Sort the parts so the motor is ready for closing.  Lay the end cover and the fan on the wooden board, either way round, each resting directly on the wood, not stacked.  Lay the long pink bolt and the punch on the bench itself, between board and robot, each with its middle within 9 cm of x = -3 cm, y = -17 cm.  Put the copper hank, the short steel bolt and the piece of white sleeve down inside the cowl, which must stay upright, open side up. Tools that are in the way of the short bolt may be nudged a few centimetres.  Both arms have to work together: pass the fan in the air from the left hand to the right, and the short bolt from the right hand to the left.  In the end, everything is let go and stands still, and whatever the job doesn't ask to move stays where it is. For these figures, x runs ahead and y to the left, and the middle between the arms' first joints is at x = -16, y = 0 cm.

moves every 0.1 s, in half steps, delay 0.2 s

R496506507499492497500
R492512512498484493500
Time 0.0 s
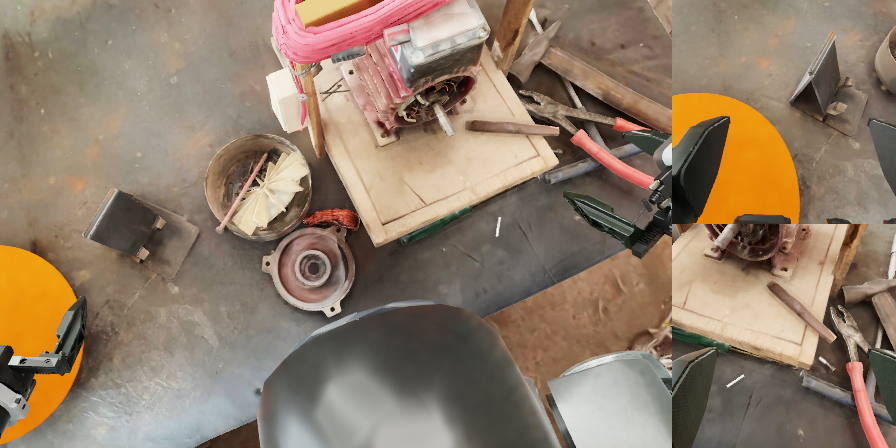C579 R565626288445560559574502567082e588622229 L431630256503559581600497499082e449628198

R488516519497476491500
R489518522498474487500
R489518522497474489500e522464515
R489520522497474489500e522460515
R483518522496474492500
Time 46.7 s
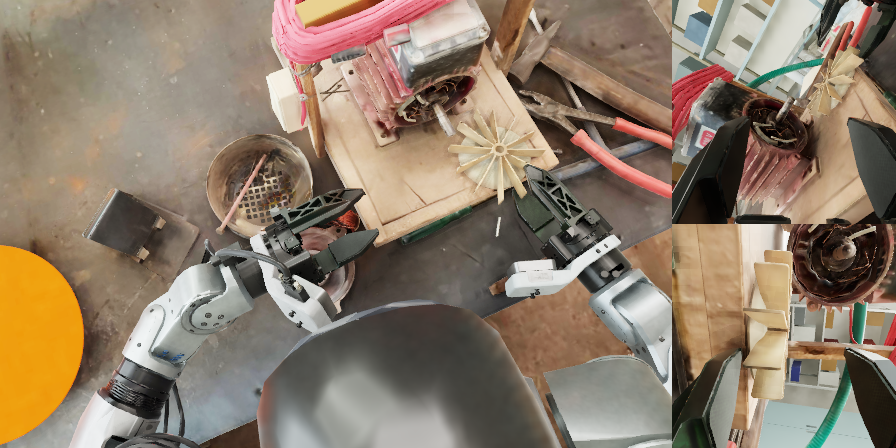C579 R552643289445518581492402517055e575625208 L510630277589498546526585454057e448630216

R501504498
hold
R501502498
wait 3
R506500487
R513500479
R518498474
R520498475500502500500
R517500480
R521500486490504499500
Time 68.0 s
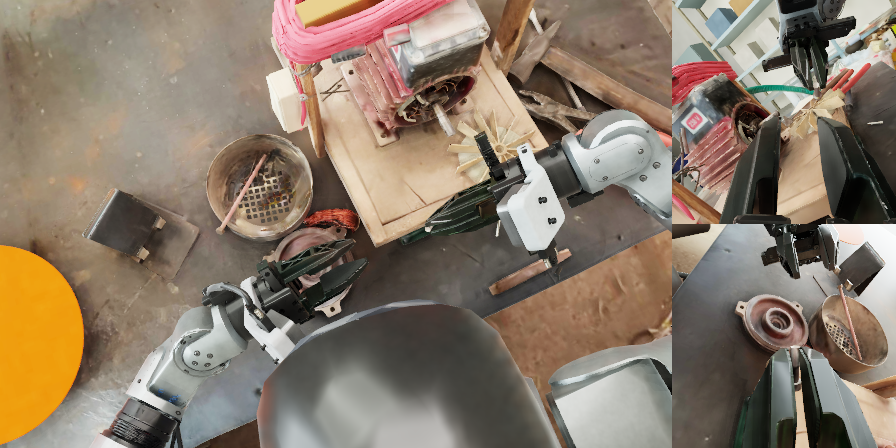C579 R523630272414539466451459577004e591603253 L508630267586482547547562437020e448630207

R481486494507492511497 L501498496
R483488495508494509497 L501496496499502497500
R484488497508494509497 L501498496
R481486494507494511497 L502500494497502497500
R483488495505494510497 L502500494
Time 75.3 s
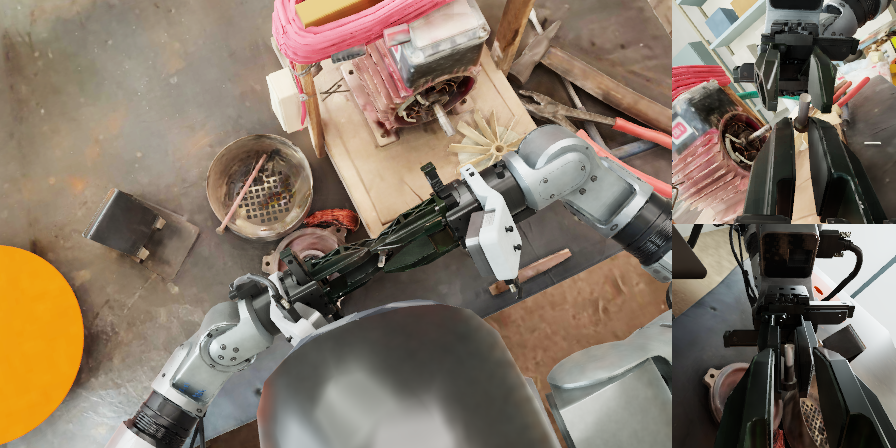C579 R511625264414520454451443566020e586614255 L514628268586480547549557434008e450632208

R515494511487530500500 L480506496484498510493
R514490515485536502500 L476508495479498512493
R516492522485538502500 L478508497477498514493
R517492526486538504500 L479506500476498516493
R510494520491526503500 L487504500484500512493
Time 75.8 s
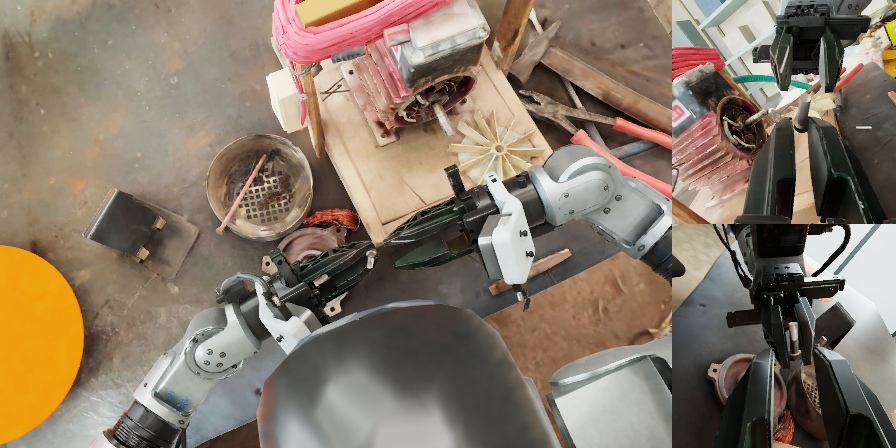C579 R514625266406518471466451580020e590611250 L511630267586492550546553429008e446628207

R512496521491524501500 L491504501486500510493
R516498524491524501500 L491504503486500510493
R519502525489526501500 L488504505485498514493
R516500522487532500500 L487504507482498517493
R515502519485536500500 L487506507479498519493
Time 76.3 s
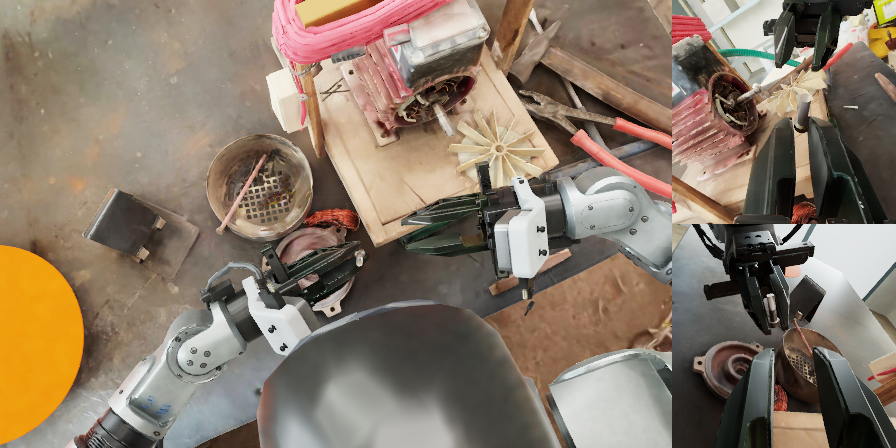C579 R518625271402516490484458589020e594607243 L508630268586506550541548423008e442622207

R514504515483540501500e511488453 L485510508477500520493
R514502517485540502500e507494452 L484510510474500521493
R516508516484540499500 L482510511474498521493
R517510512484540497500 L482512509474498521493
R520514510484540499500 L483514507474498523493
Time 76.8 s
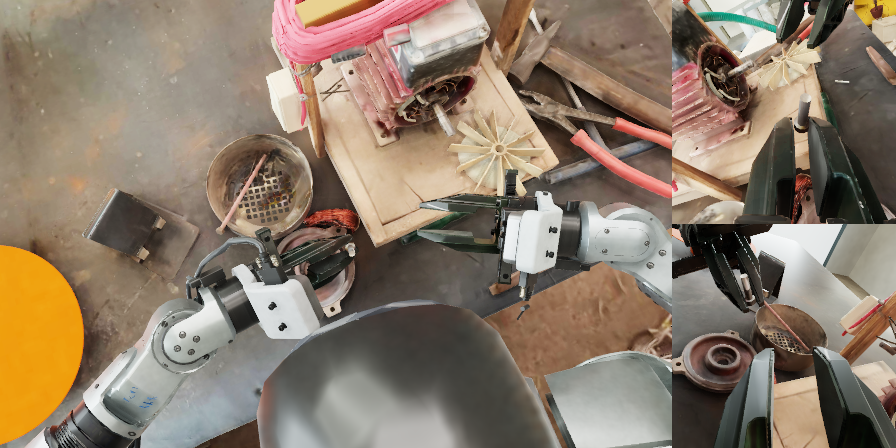C579 R522627275403516517512470595020e595604234 L506631270584527548535541416008e439616211

R520514508485540500500 L482512509476498524493
R523518507485540500500 L480514510477496526493
R524522503484540499500 L477516512479496527493
R525524501484538499500 L474520515483496526493
R525526500484536499500 L471522518488494526493
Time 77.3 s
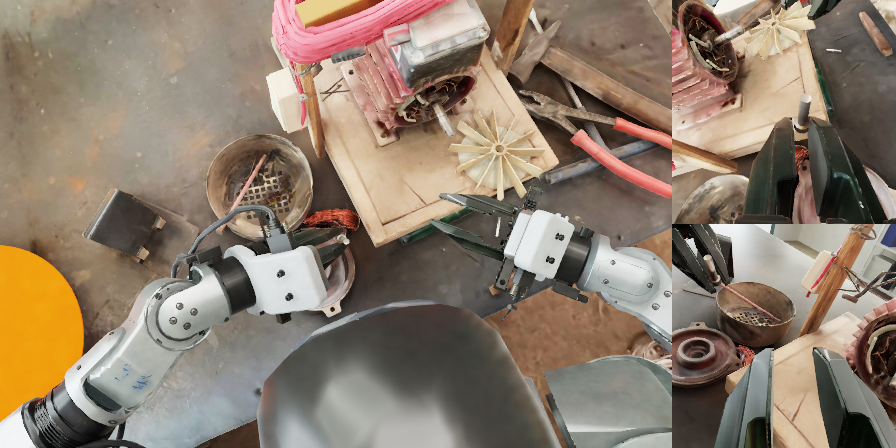C579 R527630279414520548545482588020e595602225 L503633272576550541527533410008e437611218

R518520497485524500500 L474518517492494520493
R514520494487522500500 L473514521497492518493
R517522493487522500500 L469514524500492519493
R519524491485526500500 L468514530504492520493
R519526491486524498500 L465514531508490521493
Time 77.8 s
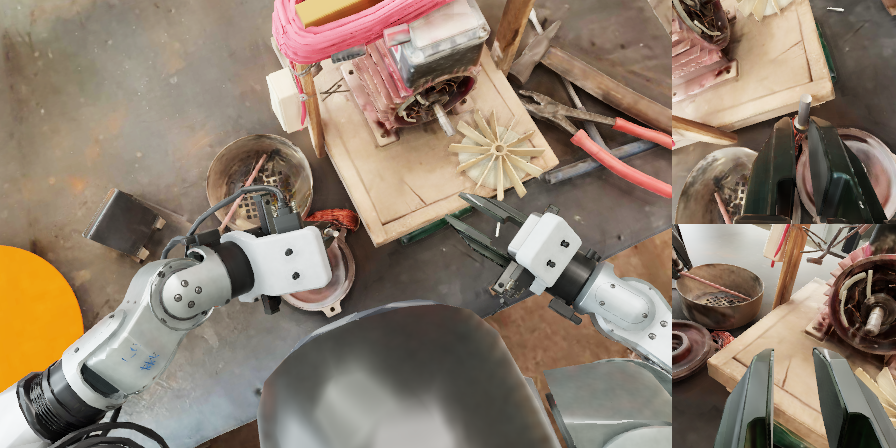C579 R532633279425524561561489579020e594602220 L499636273568561540525532408008e437609222

R518526491485524500500 L465514531509490519493
R520526490485524500500 L465512533509490519493
R514520490487518500500e498490493 L470506530508492515493
R514520490487520500500e500490494 L470506528505494518493
R516522488485526500500 L466508527504494522493
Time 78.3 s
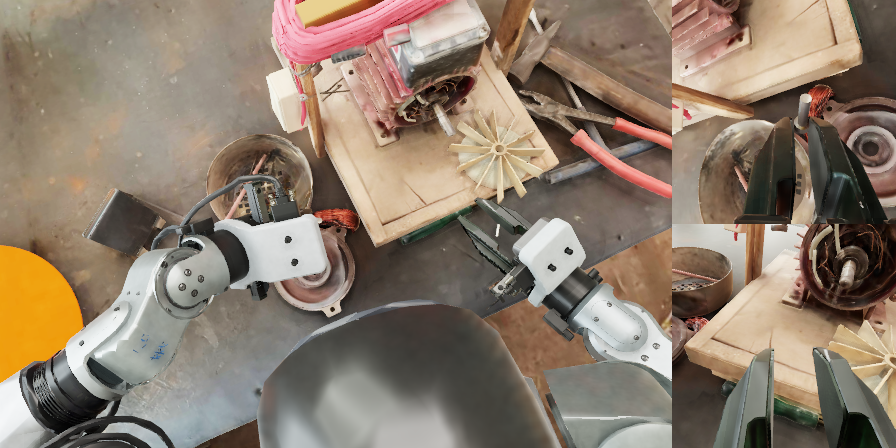C579 R537638280437530572574494567020e593602215 L494640278558568544524538411008e438608225

R516520488485526502500 L468506528504492522493
R517524486483528501500 L467510525500494525493
R519526487481534500500 L466512527498496527493
R512520487485526502500 L472508523500496521493
R513522485483526501500 L473510519495496522493
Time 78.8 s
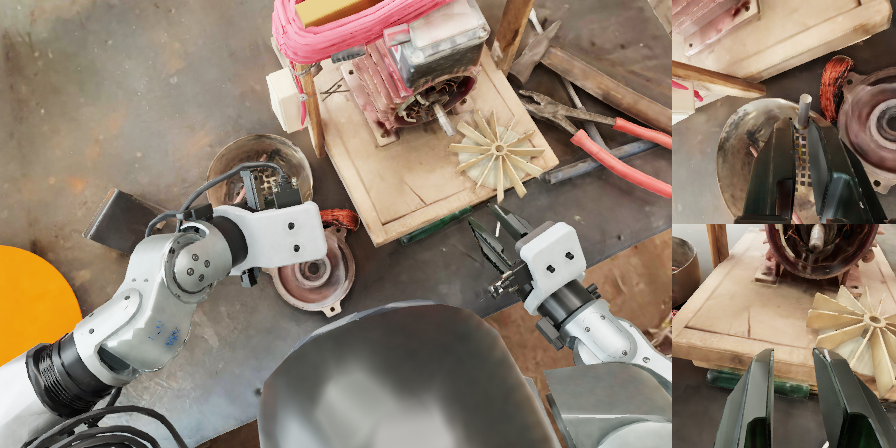C579 R541642280453536581586499550020e592603213 L490642281547576544517541411008e439607229

R516524488483530501500e495508494 L473508519494498525493
R512520489485524502500e500504500 L477504520498498520493
R512522487483524501500 L473510519498498520493
R517524484481530500500 L473512521497502522493
R512518487485524502500 L476504522500502519493
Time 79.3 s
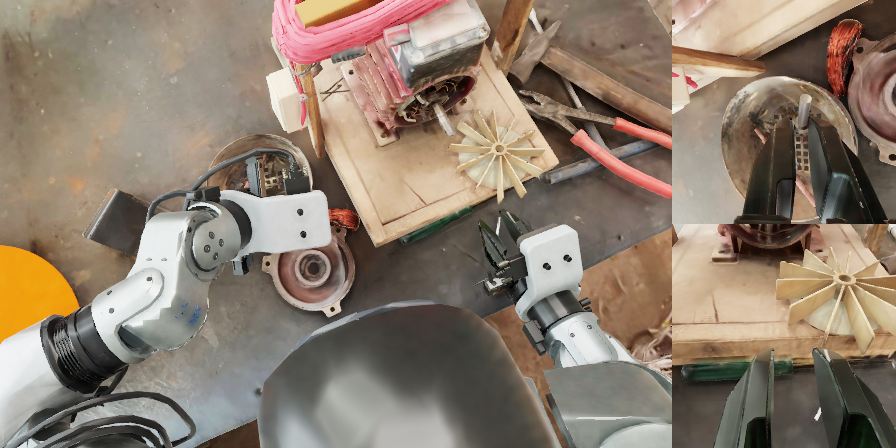C579 R545646279469543585594502533020e590605211 L487645283536585539510539408008e440605234

R509516486487518502500 L479512519500502515493
R507514485489516501500 L484516518501502511493
R506514487489516503500 L485518521501504511493
R504512487489514501500e503506509 L483514522503504511493
R504512489489514501500e505504512 L485512521503504509493
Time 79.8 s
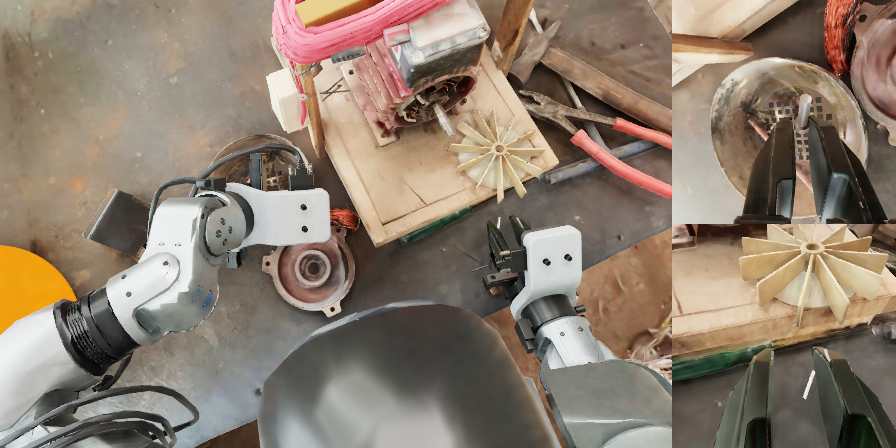C579 R548649279484549586599504516020e589608211 L485649284529589534502535407008e442604237

R502508488492510504500 L488506519504502508493
R502506488492510504500 L490504518504502508493
R502506488493508502500 L491506516502502507493
R502508488493508502500 L490506518502502507493
R499506489493508502500e503500509 L490504518502500507493
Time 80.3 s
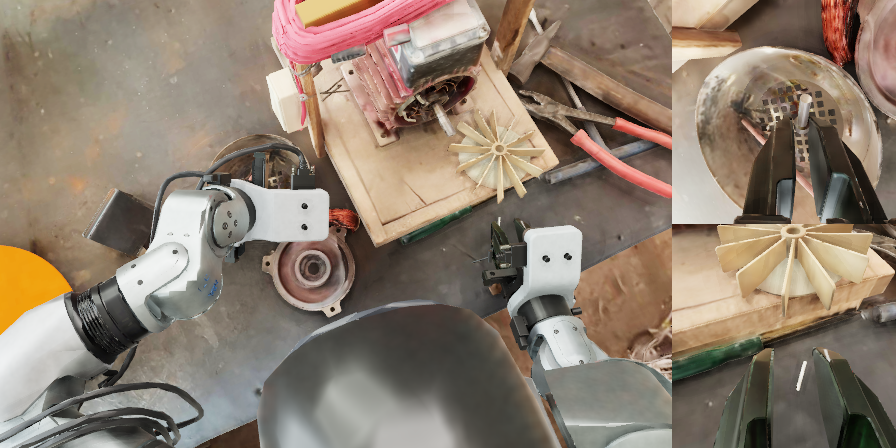C579 R550650279491552585600504508020e589610212 L484654285525591532496534406008e442605238

R499506489493508502500e507500513 L490502518505500506493
R497504489493506502500 L491500516505500506493
R500506487492506504500 L491500516505500506493
R499504489495504503500 L491500516
R499504489495504503500 L491500516503500505493
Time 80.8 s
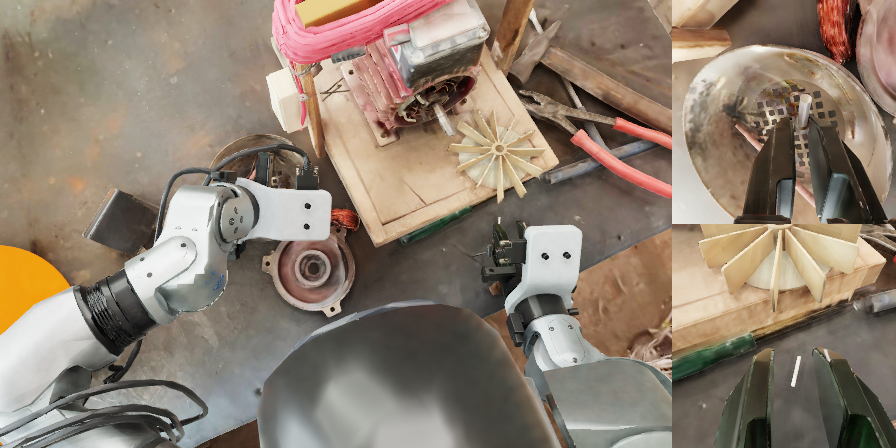C579 R551651278495554584600505503020e590611214 L483656285523593530493532405008e443606240

R499502491 L491496516
R497504489e507496511 L493496515
R497504489496502501500e508496513 L493496517
R497504489 L493498517503498503493
R499506489495504503500 L493500517
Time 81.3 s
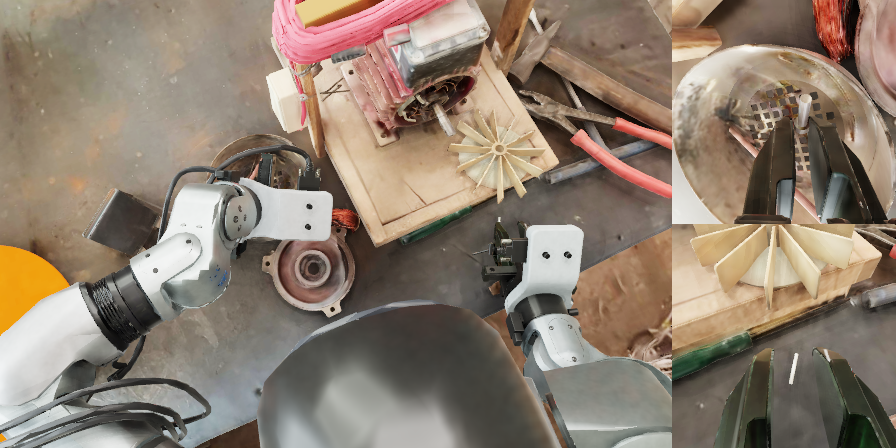C579 R551651278496555584600505501020e590611215 L483658285522593528492530405008e444606240

R501506490496504501500 L493500515501498504493
R501506490496504501500 L493500515
R501506490494504500500e505496510 L491500514
R500508487494502500500e507494513 L491498516503498503493
R499506489 L493496515
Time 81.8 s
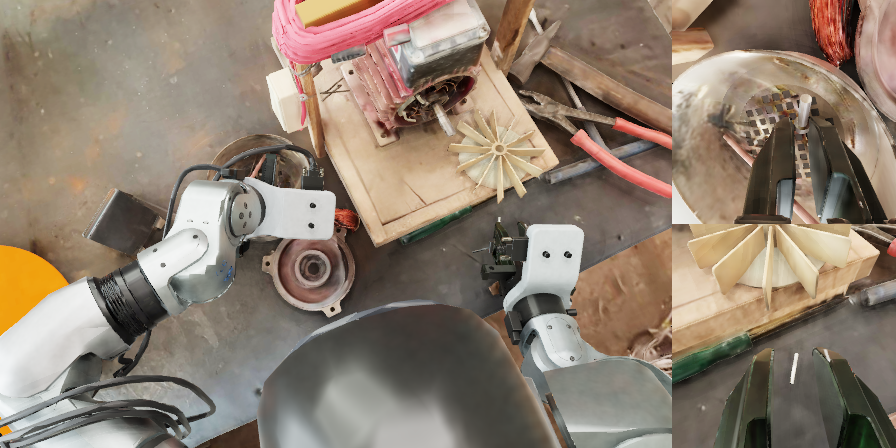C579 R551652278498555583600506498020e590612216 L484660286521594526491528405008e445607241

R500506487 L494494513
R499504489 L491492514506498502514
R499506489 L491490514506498502510
R499504489 L493490515506498502507
R499504489 L491492514506498502500
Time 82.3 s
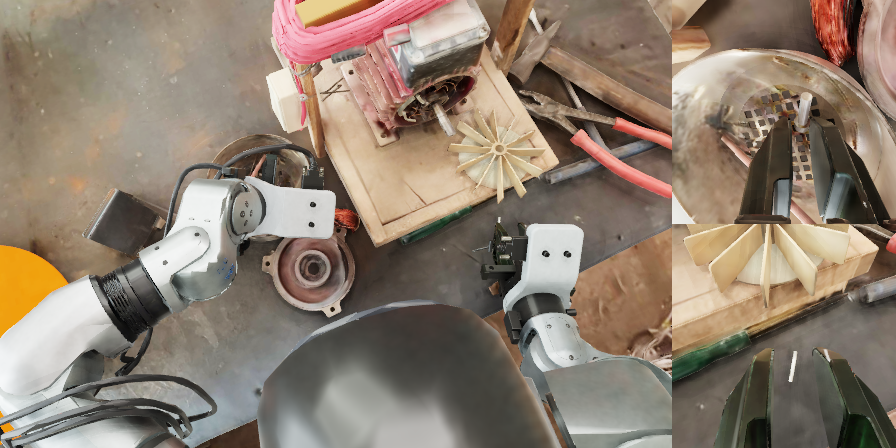C579 R551652278498556583600506498020e591611218 L484661286521594525490528404018e445607242

R499504489 L491492514506498502500
R499504489 L491492514506498502500
R499504489 L491492514505496504500
R499504489 L491492514505496504500
R499504489 L493492510
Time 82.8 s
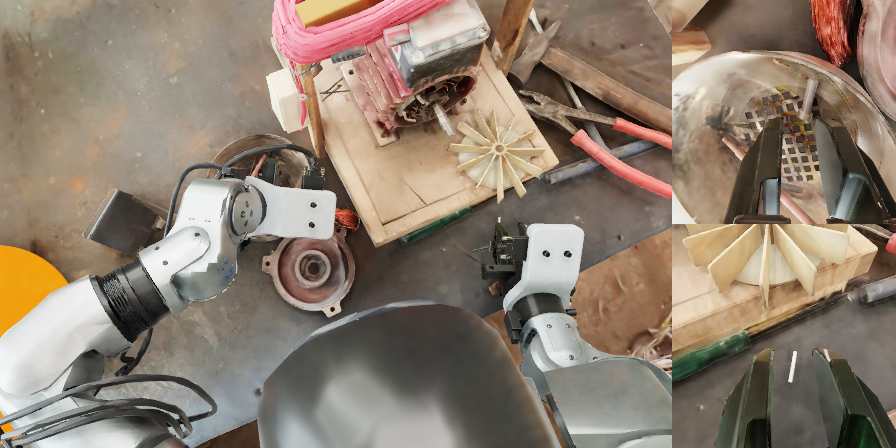C579 R551652278499556583600506498020e591611218 L484660286521594526490528405018e445607242

R498502493 L495492511
R498502493 L497492510
R498502493 L496492511
R498502493 L497492510
R498502493 L497492510
R499500496 L497492510
R499500496 L497492510
R499500496 L497492510
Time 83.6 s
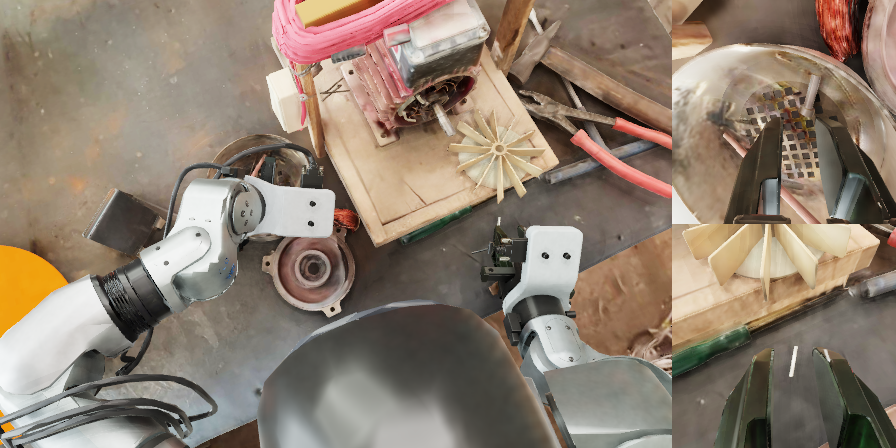C579 R551653277498557582600506498020e591611218 L483660286520594526491528405018e445607242

R499500496 L497492510
R499500496 L498494508
R499500496 L499496504
R499500496
R499500497
hold
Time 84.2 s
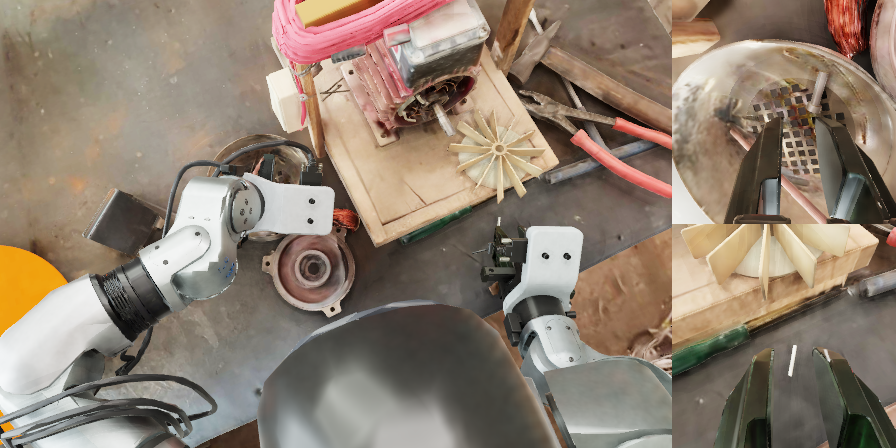C579 R551653277499558582600506497020e591611218 L483660287519594528491530405018e445606242

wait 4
L498476499503500499500
L495452496505502497500
L494452494507488490500
L495466488506476481500
L496480492503466476500
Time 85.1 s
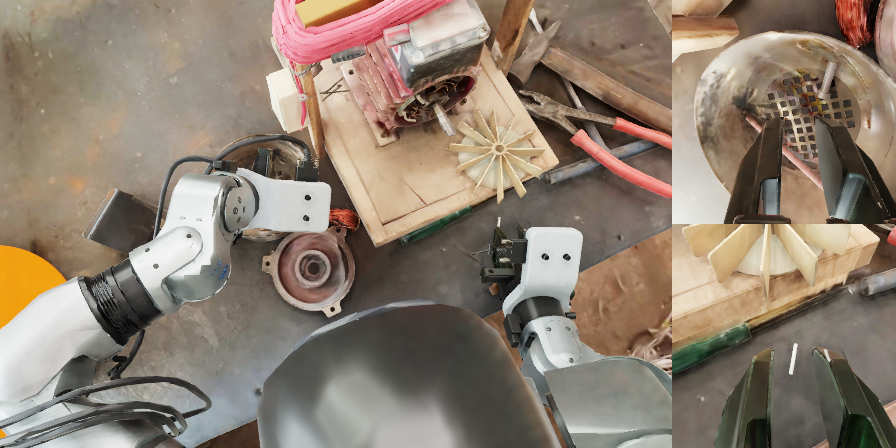C579 R551653277498558582600506498020e591611218 L481653287520593532493533406018e444605240

L492484498501464475500
L491488501501462477500
L489492503500460479500
L487494502500460479500
L487496500500460479500
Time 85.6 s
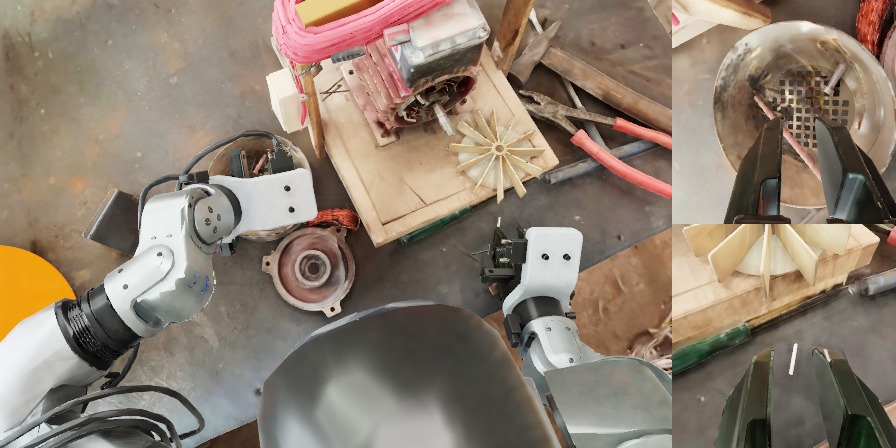C579 R551653277498558582600506498020e591611218 L480650287525588540524535409018e442608236

L485496500503460478500
L486496498505462478500
L484496497505462478500
L487496496506464481500
L490498497504474487500
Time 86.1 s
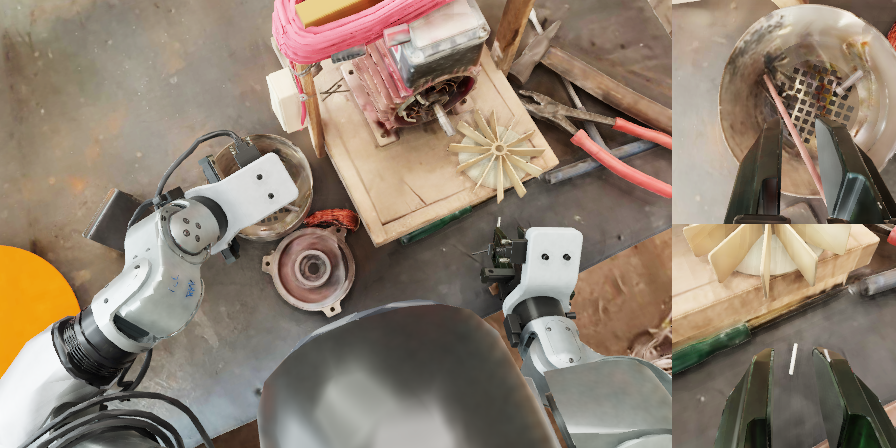C579 R551653277498558582600506498020e591611218 L477649287526583549555530422018e442615232

L489498495504474487500
L487500494505470485500
L492504493502478488500e505518485
L489500495504476489500e504516487
L490504491502474486500
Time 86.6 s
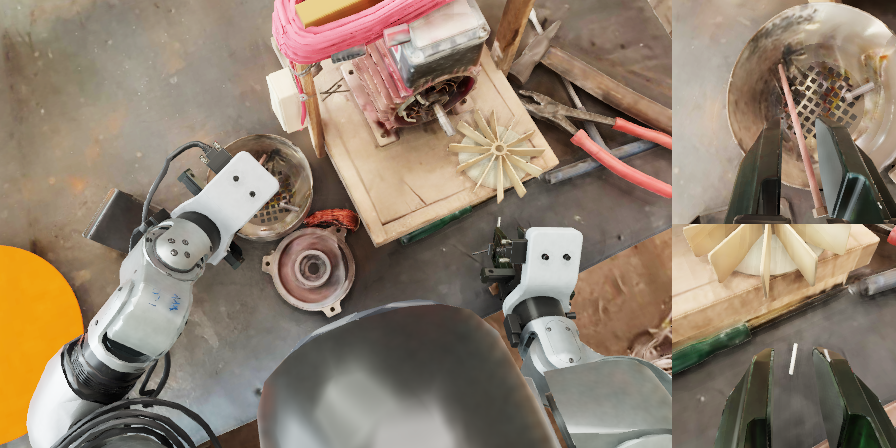C579 R551653277498558582600506498020e591611218 L475649287523578559573526437018e445623229

L499504491501472484500
L498502493501478490500
L498504493499488496500
L501508490496496499500
L502510492
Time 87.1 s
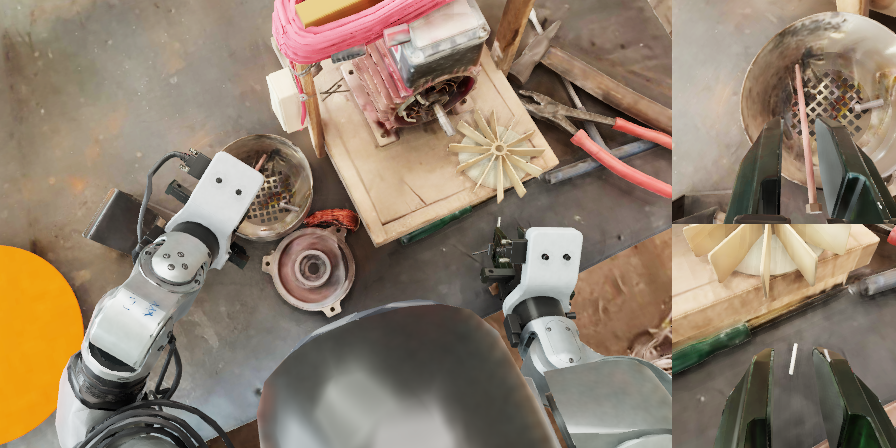C579 R551653277498558582600506498020e591611218 L473648287518574565585521452018e448627228

L505510491
L504508495
L506508494
L506508494
L506508494
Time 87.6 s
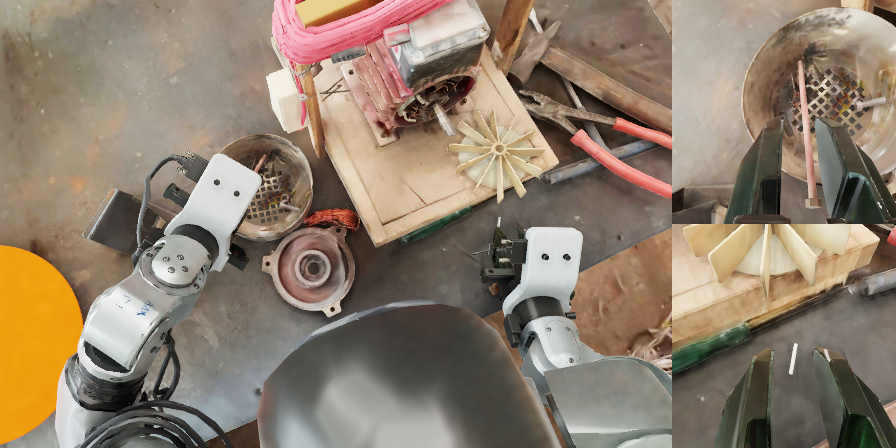C579 R551653277498558582600506498020e591611218 L473648286517574565585521452018e448627228

L506508494
L506508494
L504508495
L504508495
L504506495
L502506494
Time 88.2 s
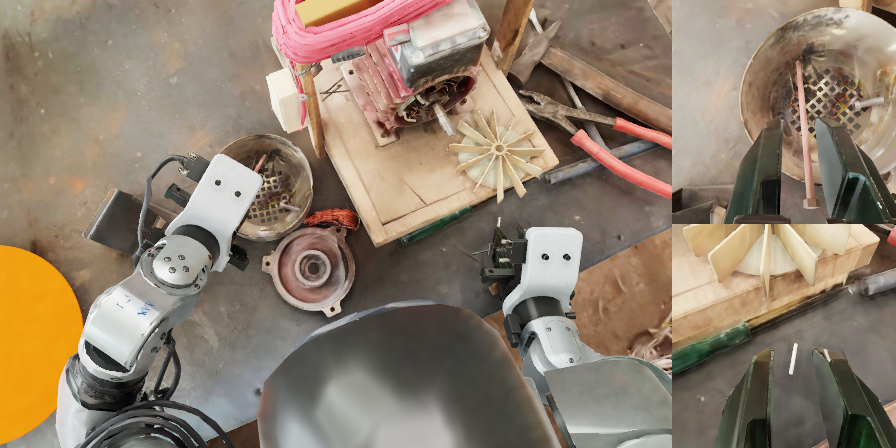C579 R551653277498558582600506498020e591611218 L474648286518574564585521452018e448627228

L502506494
L503506497
L503506497
L502506494
L504506495
L503506497
L503506497
L504506495
L504506495
L503506497
L501504496
L504510501491500501500
L505516506486500506500
L505526510479500508500
L506534506474500509500
L505536506479498506500
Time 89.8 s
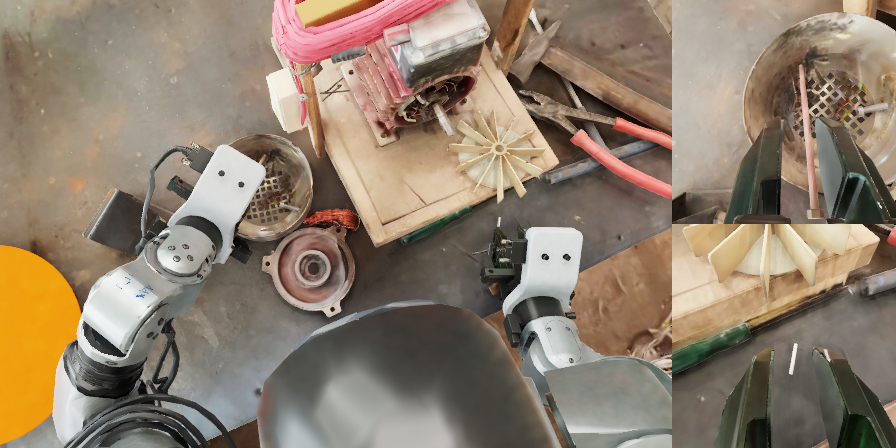C579 R551653277498558582600506498020e591611218 L474649288515578561585521451018e447625231

L506536500485500502500
L506530500492500500500e490484499
L503520503e485480495
L504518501
L508518500
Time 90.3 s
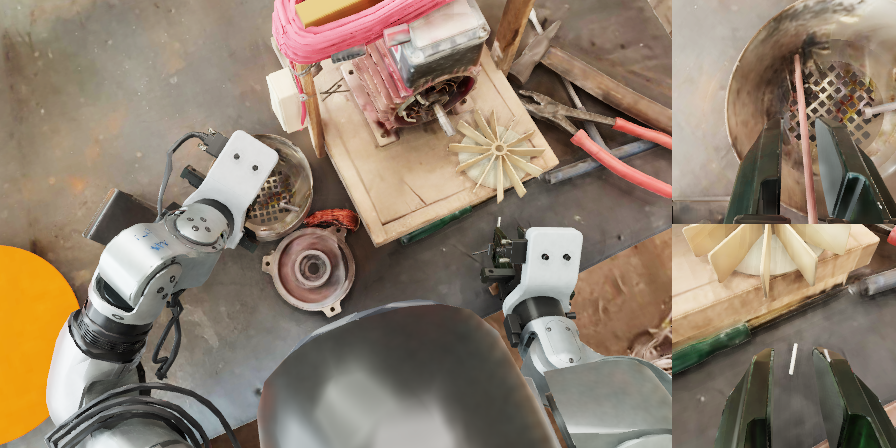C579 R551653277498558582600506498020e591611218 L474654290512583554584520450018e447621235

L504516501
L497516501e490488497
L498512499e490486497
L501508498
L507504498499502497482
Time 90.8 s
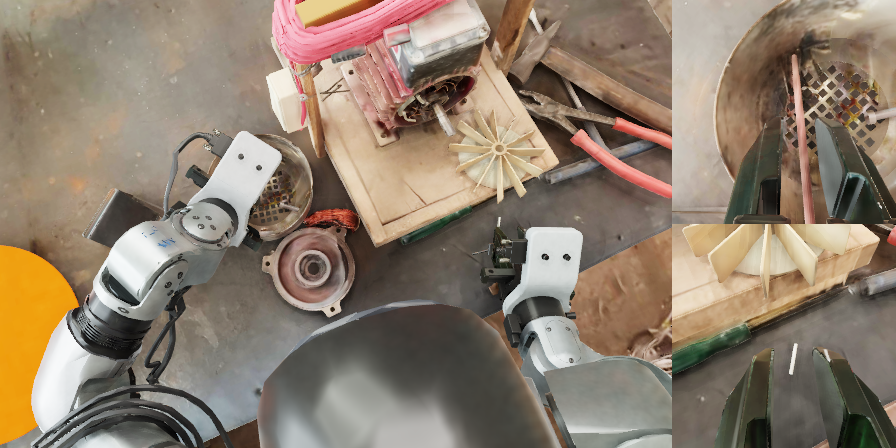C579 R551653277498558582600506498020e591611218 L474657290512584554584520450018e446619235

L501502498500500500482
L501502498500500500494
L501502498
hold
hold
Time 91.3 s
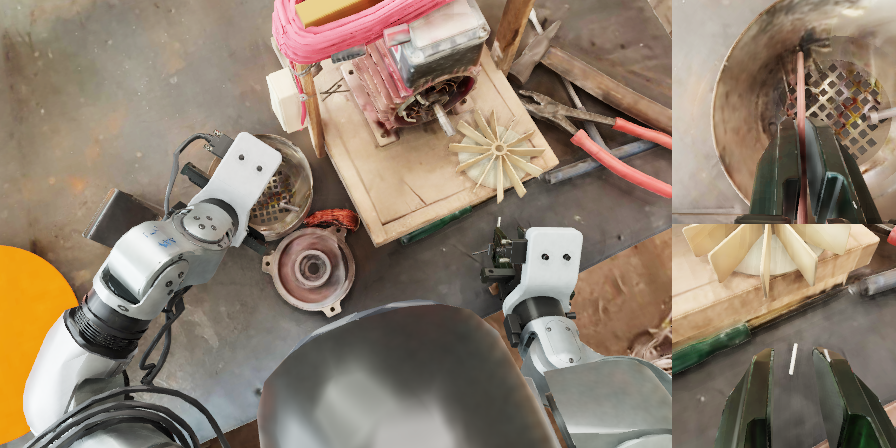C579 R551653277498558582600506498020e591611218 L475657290513583554584520450005e445618234

hold
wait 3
L499474496499506496496
L499446491501512490496
L519422479505522483496
L544416466505530476496
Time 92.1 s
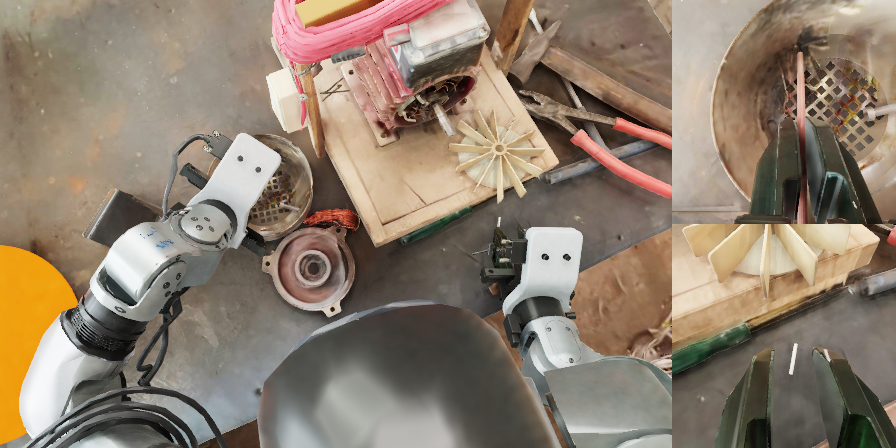C579 R551653277498558582600506498020e591611218 L474654289516583553583518447005e444616233

L565436453505532476496e479464479
L570454451505528478496e485474481
L575470448503526478496
L552482468502516486496
L547486471502516488496
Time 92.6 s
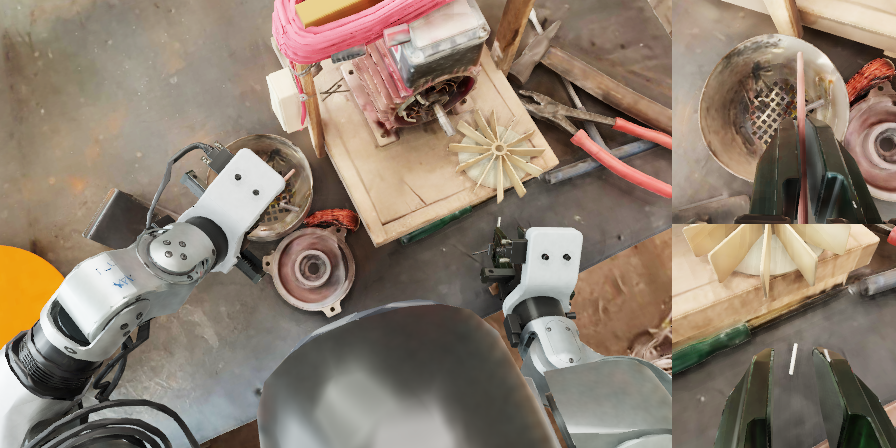C579 R551653277498558582600506498020e591611218 L485642280539577550573508432005e439610230

L556490467502518486496
L572490458502522482496
L576498457502522482496
L575506461501522484496
L575516461498522485496
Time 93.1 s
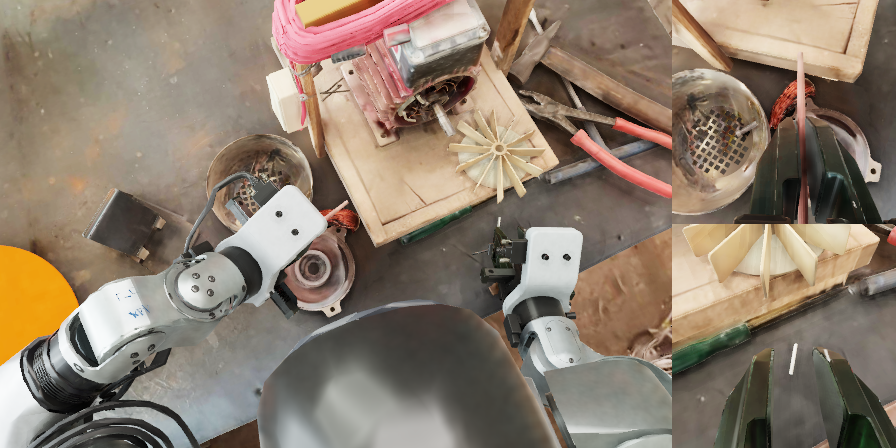C579 R551653277498558582600506498020e591611218 L498640272553572545563502422005e440612230

L550512476500514492496
L546520481500510494496
L554528481500512494496
L568536475501516490496
L542526486502510494496
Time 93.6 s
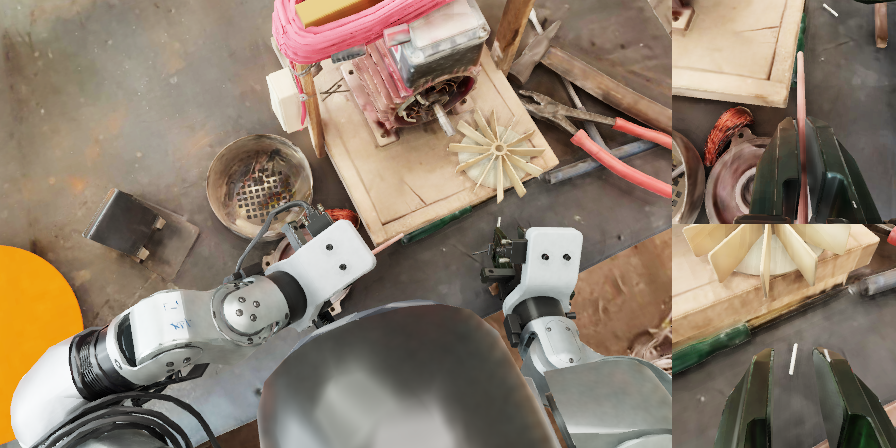C579 R551653277498558582600506498020e591611218 L514644264566566535551495414005e446620233

L542530486504510495496
L553536483502512494496
L565540479502516492496
L542534488503510497496
L530534492503506497496
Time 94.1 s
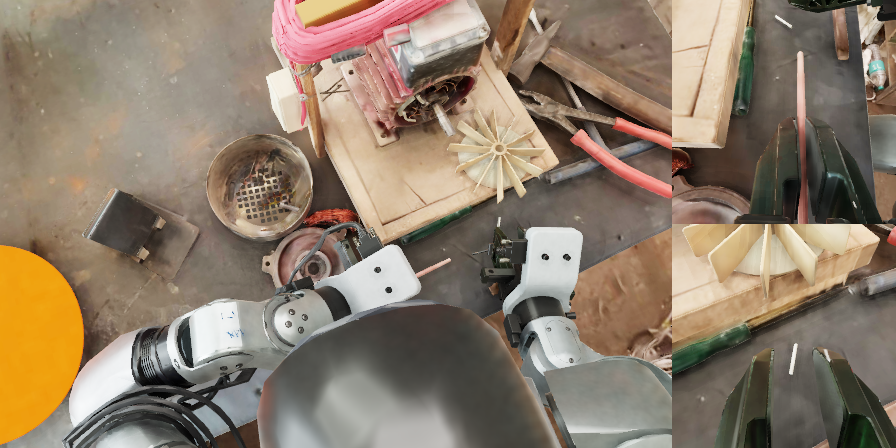C579 R551653277498558582600506498020e591611218 L524650261572562530543494410005e452628233

L527534494503504497496
L526534496504504495496
L525528495504504495496
L520524496503504497496
L514514496
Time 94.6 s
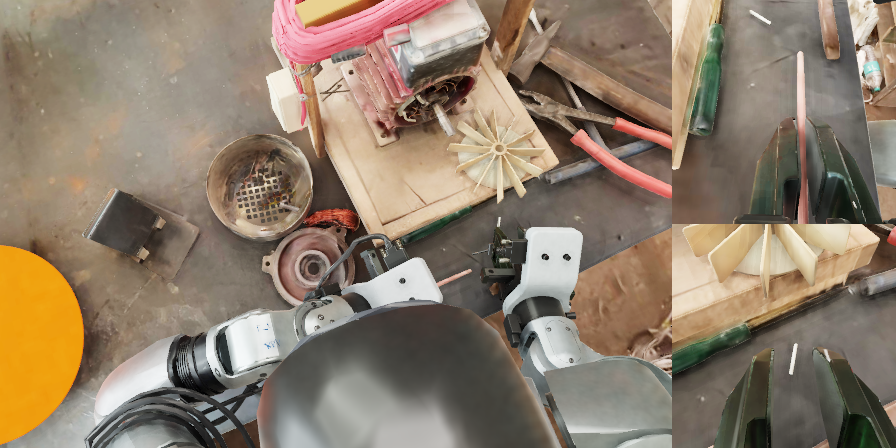C579 R551653277498558582600506498020e591611218 L529657260574560530541495409005e455632232

L513508498503502497496
L515508498
L516508501502500494496
L516508501502500494496
L515506500504500495496
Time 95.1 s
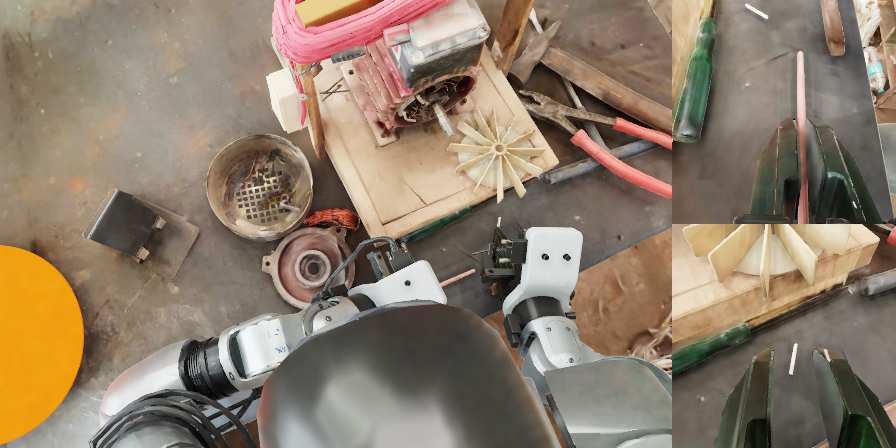C579 R551653277498558582600506498020e591611218 L531660261575559531541496409005e456633231

L516506501504500495496
L513504498
L509502497
L508498494
L508498494501504498514
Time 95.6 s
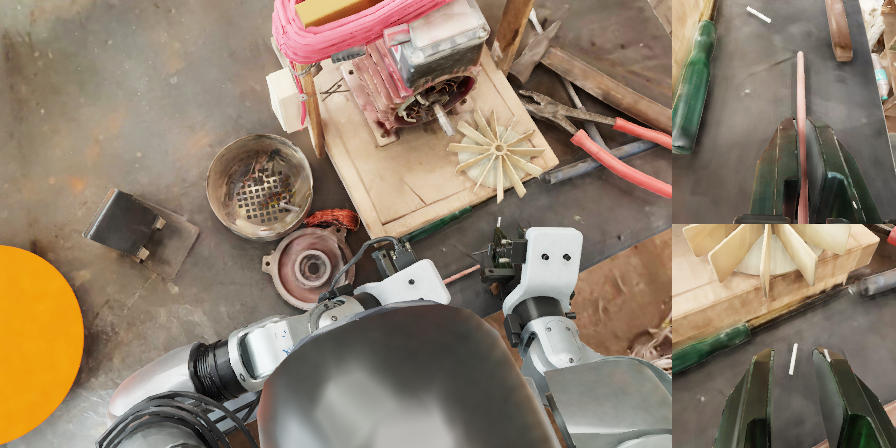C579 R551653277498558582600506498020e591611218 L533662262575557533542497409005e457634230

L506498494501504498512
L506498494501502498509
L506498495
L506498495
L506498495
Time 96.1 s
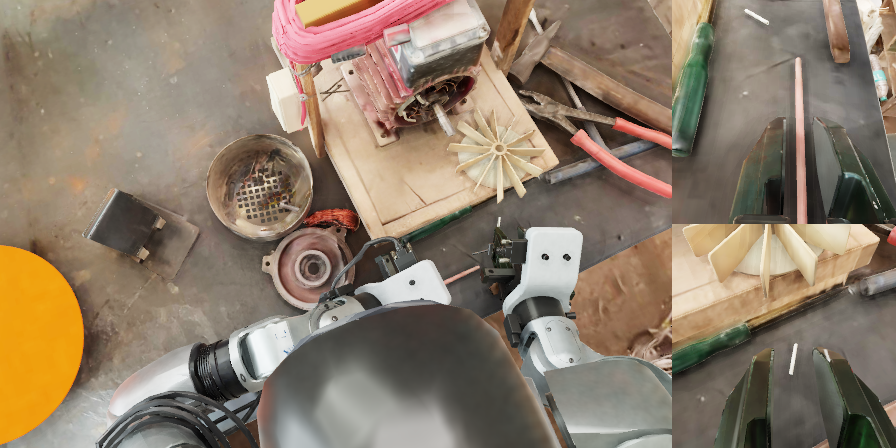C579 R551653277498558582600506498020e591611218 L533662261576556533541497409016e457634230

L506498495
L506498495
L506498495
L506498495
L504500495
L503500497
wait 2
